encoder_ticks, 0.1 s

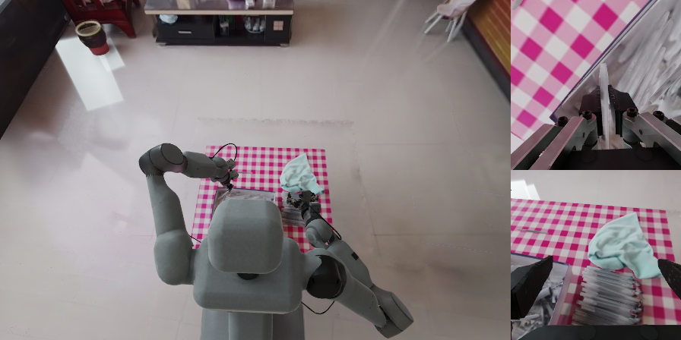R joints -88 41 22 137 57 -31 35, 420 -205 270, 80 13 -58, 15 -99 -2, 100. L joints -38 -71 121 -82 -114 29 2, 500 158 90, 6 -6 -100, -71 -70 0, 8. Camera -134 -32 1446, 49 3 -87, 5 -100 -1
1043,2517,2302,3608,2697,1691,2446,100,1612,1243,3420,1109,748,2380,2067,8

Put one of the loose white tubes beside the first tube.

1043,2517,2302,3608,2697,1691,2446,100,1609,1212,3423,1135,806,2372,2097,0
